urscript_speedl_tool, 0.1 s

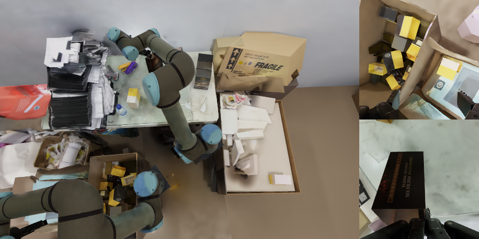R -202 1032 828, 46 86 23, -84 34 41, 3. L -681 1020 -181, 16 98 14, -88 21 -43, 87. Camera 1186, 0 94 34, 100 0 0

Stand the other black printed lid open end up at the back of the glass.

speedl(in_tool([-0.074, 0.133, 0.037, -0.27, -0.64, 0.85]), a=5) # right
rq_move(255) # right
speedl(in_tool([0.000, 0.000, 0.000, 0.00, 0.00, 0.00]), a=5) # left
rq_move(0) # left
